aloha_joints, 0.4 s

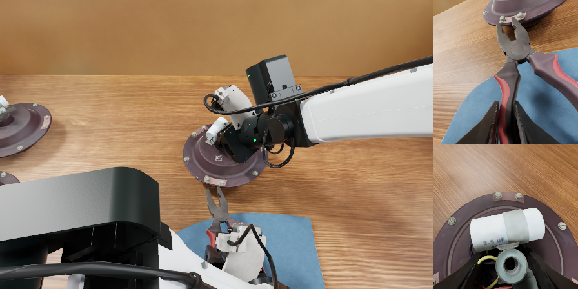R joints 25 109 64 -3 -15 -18, 415 -3 87, 47 51 -72, 75 -66 2, 39. L joints -79 116 54 -42 -61 -80, 196 14 46, 83 28 -48, 10 -92 -37, 16. Camera 1 -1 531, 67 3 -74, 3 -100 -1
[-1.378, 2.028, 0.948, -0.731, -1.064, -1.402, 0.17, 0.443, 1.907, 1.118, -0.048, -0.264, -0.306, 0.42]

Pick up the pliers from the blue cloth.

[-1.403, 2.008, 0.986, -0.720, -1.075, -1.463, 0.00, 0.443, 1.907, 1.118, -0.048, -0.264, -0.306, 0.33]
